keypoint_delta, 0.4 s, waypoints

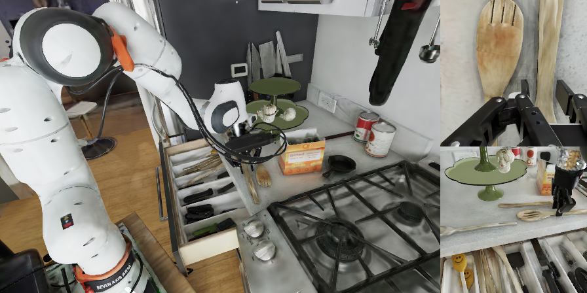R 41 563 662, 13 99 -4, -98 13 -14, 36. Camera 584, -6 56 83, 99 11 0

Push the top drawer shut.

R407465500491501473501500506
